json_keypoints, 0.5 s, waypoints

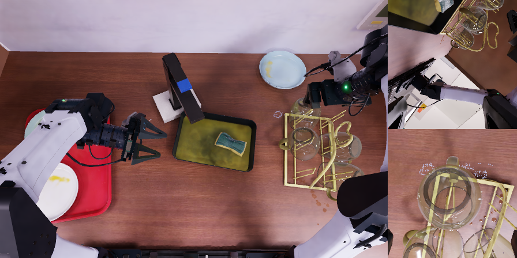R 442 -367 183, 20 1 -98, 7 -100 1, 95. L 306 96 177, -8 -93 -36, 53 -34 78, 65. Camera 149 -1 707, 36 1 -93, 2 -100 0
{"right": {"points": [417.4, -367.7, 300.9, 437.7, -309.4, 182.9, 446.1, -424.5, 183.9]}, "left": {"points": [314.8, 207.7, 220.0, 328.1, 81.3, 210.4, 282.9, 110.5, 144.0]}}

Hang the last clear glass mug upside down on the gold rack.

{"right": {"points": [377.9, -335.0, 337.1, 397.8, -276.8, 219.0, 407.4, -392.0, 220.4]}, "left": {"points": [315.0, 207.7, 220.1, 328.5, 81.2, 210.9, 282.8, 110.7, 143.8]}}
